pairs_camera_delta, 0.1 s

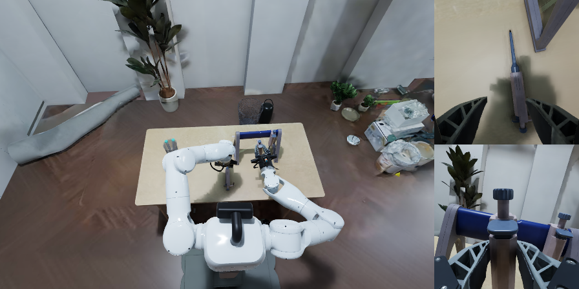R 253 14 1350, -14 -81 57, 97 -22 -8, 26. L 43 137 1412, 2 40 92, 99 12 -7, 49. Camera 1381, -1 -55 -83

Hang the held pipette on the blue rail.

R: position x=+17 y=-8 z=-1 rotation rx=-0.9 ry=-2.2 rz=+3.8 grip=-26 | L: position x=+9 y=+7 z=+10 rotation rx=-1.0 ry=-1.4 rz=-2.6 grip=+1
